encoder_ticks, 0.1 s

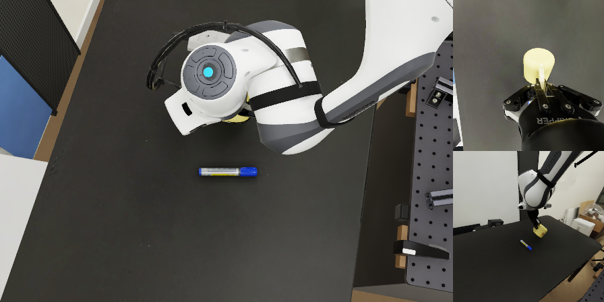R joints 5 25 2 -119 -25 137 -57, 569 28 131, -3 -29 -96, -99 11 -1, 14. Camera 511 386 989, 5 -30 -95, -99 -17 0
2108,2327,2076,696,1765,3612,1397,14

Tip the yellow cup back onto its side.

1980,2285,2144,644,1944,3679,1192,0
